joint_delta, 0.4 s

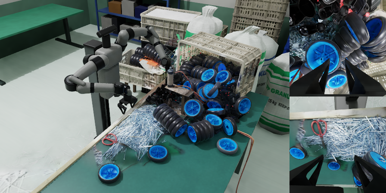R joints -19 81 -20 -141 -22 -46 -85, 304 -189 225, -3 -1 -100, 5 100 -1, 89. L joints -61 74 -86 -101 -74 -7 -59, 397 453 163, 32 63 -71, -51 75 43, 42. Camera 1174 -1282 1287, -46 69 -56, 83 56 0

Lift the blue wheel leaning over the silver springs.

L500499498503501498491501
